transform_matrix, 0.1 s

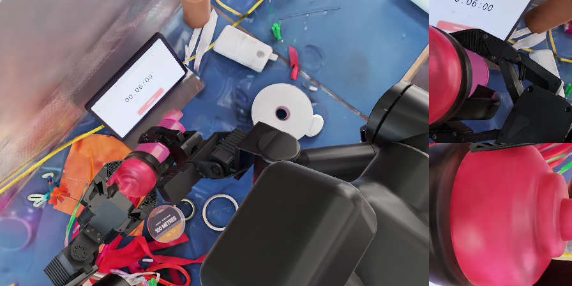R 354 -19 138, 61 34 -72, 79 -32 52, 75. L 335 36 203, 15 -72 -68, -97 1 -22, 78. Camera 146 16 1214, 10 -13 -99, -78 -62 0
right matrix: 0.051 0.791 0.609 0.354 0.885 -0.318 0.339 -0.019 0.462 0.522 -0.717 0.138; gripper: 0.075
left matrix: -0.165 -0.975 0.149 0.335 -0.697 0.008 -0.717 0.036 0.698 -0.223 -0.681 0.203; gripper: 0.078

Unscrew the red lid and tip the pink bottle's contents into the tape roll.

right gripper: 0.055
left matrix: -0.017 -0.988 0.154 0.334 -0.687 -0.100 -0.719 0.039 0.726 -0.118 -0.677 0.206; gripper: 0.061
